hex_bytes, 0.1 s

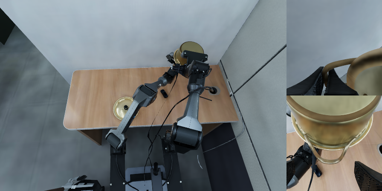R 218 657 485, 4 83 56, 97 9 -21, 91. L 273 693 695, 56 -49 67, 1 -81 -59, 9. Camera 931, -1 88 47, 100 1 0

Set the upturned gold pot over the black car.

8068058007F07EC807007800800800800800800FFF
